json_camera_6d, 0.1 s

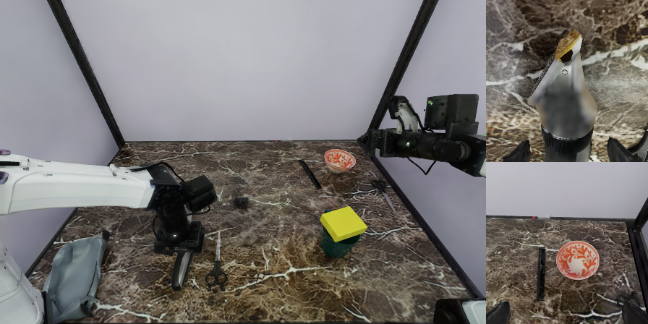R 373 -59 595, -14 -17 98, 99 -3 14, 91. L -155 236 563, -1 77 64, 100 1 0, 63. Camera 581, -1 -76 -65
{"right": {"position": [0.373, -0.059, 0.595], "rotation": [-0.006, -0.985, -0.171, 0.990, -0.029, 0.135], "gripper": 0.091}, "left": {"position": [-0.155, 0.236, 0.563], "rotation": [0.005, -0.636, 0.772, 1.000, 0.011, 0.003], "gripper": 0.063}}

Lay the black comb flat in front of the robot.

{"right": {"position": [0.346, -0.068, 0.618], "rotation": [-0.012, -1.000, -0.028, 0.991, -0.016, 0.132], "gripper": 0.086}, "left": {"position": [-0.156, 0.191, 0.524], "rotation": [0.037, -0.643, 0.765, 0.999, 0.025, -0.027], "gripper": 0.064}}
